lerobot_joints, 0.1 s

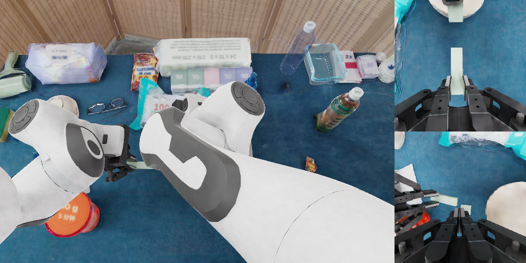R joints 38 12 -3 -132 51 145 -62, 421 118 147, -9 47 -88, 15 -87 -48, 1. L joints -8 2 10 -153 -43 150 79, 404 226 94, 3 -34 -94, -99 -10 0, 16. Camera 233 27 819, 37 3 -93, 11 -99 1
{"right_j1.pos": 38.2, "right_j2.pos": 11.9, "right_j3.pos": -2.6, "right_j4.pos": -131.6, "right_j5.pos": 50.7, "right_j6.pos": 144.9, "right_j7.pos": -61.5, "right_grip.pos": 2, "left_j1.pos": -8.4, "left_j2.pos": 1.7, "left_j3.pos": 10.1, "left_j4.pos": -153.5, "left_j5.pos": -42.8, "left_j6.pos": 149.5, "left_j7.pos": 78.9, "left_grip.pos": 19}

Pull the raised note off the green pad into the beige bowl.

{"right_j1.pos": 39.5, "right_j2.pos": 10.4, "right_j3.pos": -4.7, "right_j4.pos": -133.7, "right_j5.pos": 41.4, "right_j6.pos": 146.6, "right_j7.pos": -53.7, "right_grip.pos": 0, "left_j1.pos": -8.4, "left_j2.pos": 1.7, "left_j3.pos": 10.1, "left_j4.pos": -153.5, "left_j5.pos": -42.8, "left_j6.pos": 149.5, "left_j7.pos": 78.9, "left_grip.pos": 0}
